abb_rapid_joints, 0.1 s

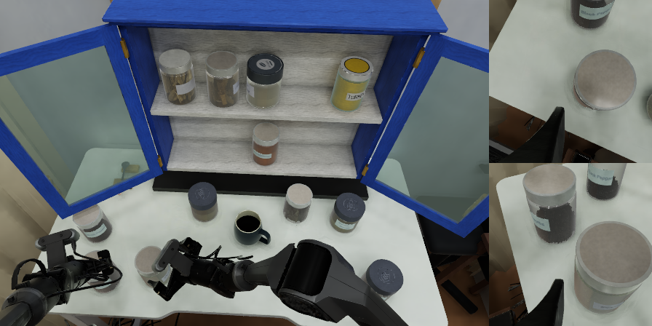R joints 65 139 -75 0 -25 -1, 225 215 137, 33 75 -57, 92 -40 0, 99. L joints 24 63 -7 12 5 -12, 184 387 204, 49 21 -85, 39 -92 0, 99. Camera -90 4 965, 62 2 -79, 4 -100 0
T_ROB_R: MoveAbsJ [65.0,138.7,-75.4,-0.2,-25.1,-1.4], vmax, fine, tool0;
T_ROB_R: g_MoveTo 99.4;
T_ROB_L: MoveAbsJ [24.2,62.8,-7.5,12.2,5.0,-12.4], vmax, fine, tool0;
T_ROB_L: g_MoveTo 99.1;

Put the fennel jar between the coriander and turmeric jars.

T_ROB_R: MoveAbsJ [65.2,145.8,-84.4,0.3,-23.8,-1.7], vmax, fine, tool0;
T_ROB_R: g_MoveTo 99.6;
T_ROB_L: MoveAbsJ [24.2,62.8,-7.5,12.0,5.0,-12.3], vmax, fine, tool0;
T_ROB_L: g_MoveTo 99.4;
